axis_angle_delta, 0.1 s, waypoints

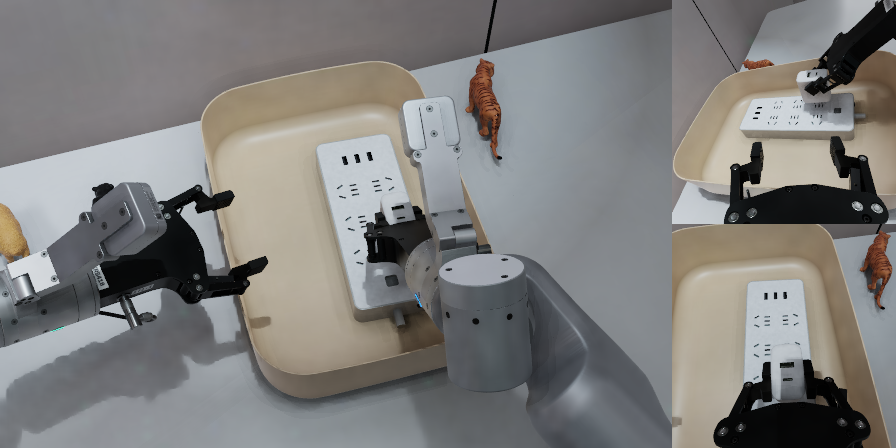R 549 -128 95, 77 -8 -63, -10 -99 0, 28. L 556 32 140, 24 -93 -28, -95 -17 -25, 62. Camera 118 78 808, 52 -17 -83, -31 -95 0

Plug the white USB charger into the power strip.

right position: -0.1 -0.1 -0.7; rotation: 0.89 -0.45 -0.04 0.7; gripper: 0.0
left position: 0.0 0.0 0.0; rotation: -0.17 -0.27 0.95 0.5; gripper: 6.3
